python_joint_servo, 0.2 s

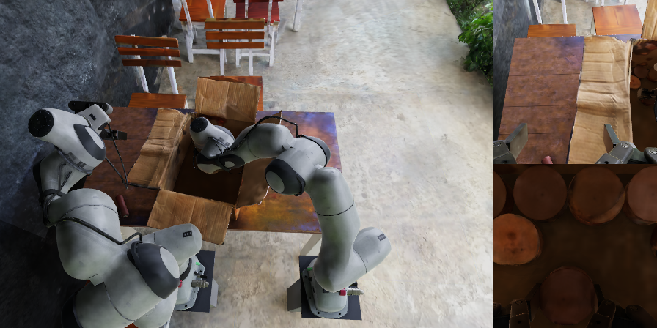R joints 33 47 16 -90 -26 137 72, 506 223 26, 13 -2 -99, -16 -99 0, 61. L joints 22 -41 16 -148 -9 132 42, 379 526 389, 49 -1 -87, -2 -100 0, 87. Camera -188 20 1242, 49 2 -87, 5 -100 0
right.servo_j([0.583, 0.815, 0.274, -1.573, -0.448, 2.393, 1.257])
right.gripper.move(0.061)
left.servo_j([0.385, -0.712, 0.273, -2.591, -0.158, 2.297, 0.732])
left.gripper.move(0.087)

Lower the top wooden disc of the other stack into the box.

right.servo_j([0.581, 0.821, 0.276, -1.568, -0.447, 2.395, 1.257])
right.gripper.move(0.040)
